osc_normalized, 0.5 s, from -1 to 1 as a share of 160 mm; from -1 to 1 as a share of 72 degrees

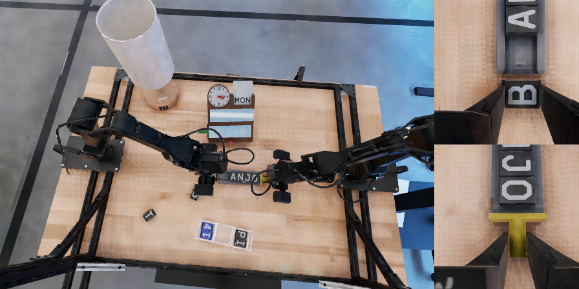R -44 -145 17, 0 50 -86, 100 -1 0, 14. L -43 54 29, 0 -36 -93, -100 1 0, 31. Camera -241 29 905, 34 2 -94, 7 -100 0

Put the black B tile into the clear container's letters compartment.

[0.000, 0.000, 0.000, 0.000, 0.000, 0.000, 1.00, -0.067, -0.022, 0.147, 0.000, 0.000, 0.000, 1.00]
